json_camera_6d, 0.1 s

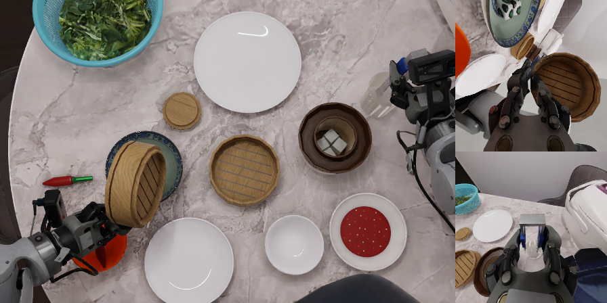R 306 -153 975, -25 -82 51, 96 -27 4, 41. L -178 99 1005, 74 -42 52, -1 -78 -62, 5. Camera 1153, 0 -22 -98
{"right": {"position": [0.306, -0.153, 0.975], "rotation": [-0.103, -0.498, -0.861, 0.962, -0.270, 0.041], "gripper": 0.041}, "left": {"position": [-0.178, 0.099, 1.005], "rotation": [-0.667, -0.456, 0.589, -0.014, -0.783, -0.621], "gripper": 0.005}}

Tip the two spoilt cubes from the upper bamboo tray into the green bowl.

{"right": {"position": [0.311, -0.161, 0.990], "rotation": [-0.061, -0.517, -0.854, 0.992, -0.127, 0.006], "gripper": 0.039}, "left": {"position": [-0.178, 0.099, 1.005], "rotation": [-0.668, -0.456, 0.589, -0.013, -0.783, -0.621], "gripper": 0.000}}
